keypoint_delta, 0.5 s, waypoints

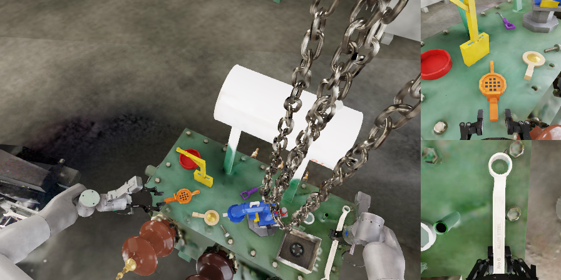R 450 1095 246, 4 99 13, 90 2 -45, 16. L -185 1061 385, 83 51 25, 29 0 -96, 33. Camera 1107, 0 86 52, 100 0 0

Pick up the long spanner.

R488441493497498498469500515 L556481465492514499503490508
